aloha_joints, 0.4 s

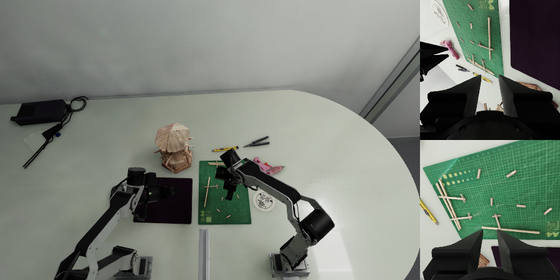R joints 35 94 61 -34 -1 -42, 301 -79 109, 29 23 -93, -94 26 -23, 21. L joints -12 68 35 -21 33 -23, 252 133 140, 36 -65 -67, 15 75 -64, 26. Camera -106 -19 1015, 56 0 -83, -2 -100 -2
[-0.214, 1.183, 0.604, -0.363, 0.584, -0.400, 0.29, 0.604, 1.647, 1.059, -0.593, -0.021, -0.731, 0.24]

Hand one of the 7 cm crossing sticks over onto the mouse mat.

[-0.232, 1.476, 0.745, -0.416, 0.764, -0.399, 0.30, 0.669, 2.021, 1.449, -0.876, -0.012, -0.856, 0.23]
